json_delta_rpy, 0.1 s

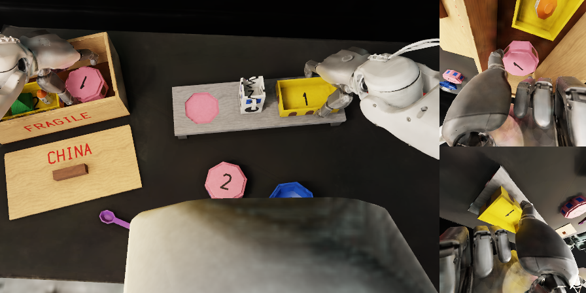R 531 -163 61, 1 2 -100, -99 -15 -1, 80, tips -66 -44 202, -66 -139 202, -28 -75 100, -8 -78 93, 10 -86 82. L 530 375 64, 0 1 -100, 98 -21 0, 89, tips -59 47 197, -60 152 197, -26 77 97, -6 79 93, 13 86 84. Camera 175 37 783, 30 2 -96, 6 -100 0

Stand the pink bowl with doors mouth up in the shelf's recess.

{"right": {"position": {"x": 0.0, "y": 0.0, "z": -0.4}, "grip": 0.87}, "left": {"position": {"x": -0.4, "y": -0.3, "z": -3.7}, "grip": 0.91}}
